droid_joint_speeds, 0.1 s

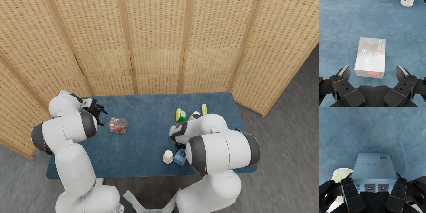R joints 11 1 -9 -160 19 143 -28, 296 -212 57, -29 19 -94, -54 -84 0, 59. L joints 5 26 18 -112 -46 106 99, 536 310 132, -7 -66 -74, -99 10 1, 85. Camera -103 -50 1185, 57 -2 -82, -3 -100 0

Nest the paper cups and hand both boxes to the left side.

[-0.04, -0.52, -0.04, -0.08, -0.30, -0.41, 0.27, 0.77, -0.09, -0.26, -0.01, -0.34, -0.08, 0.18, -0.08, 0.00]
